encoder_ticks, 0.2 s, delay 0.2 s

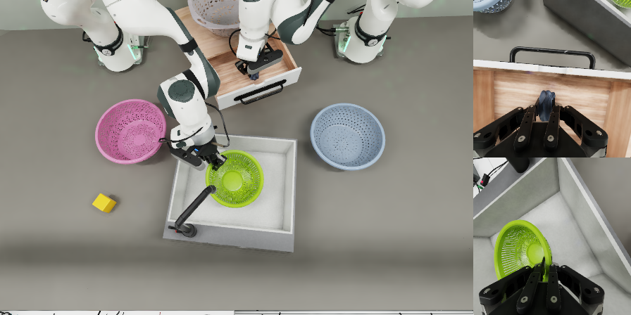R joints 58 32 -19 -111 13 158 65, 539 -83 97, 26 14 -95, -51 -82 -26, 11. L joints -47 6 -21 -135 1 140 -96, 187 59 145, -3 1 -100, 46 -89 -2, 30. Camera 843 23 1026, -34 -3 -94, 1 100 -4
2708,2415,1832,785,2200,3847,2793,11,1514,2116,1815,512,2062,3636,958,30

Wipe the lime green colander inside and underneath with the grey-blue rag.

2687,2455,1857,804,2207,3884,2763,0,1507,2132,1819,512,2097,3666,914,64
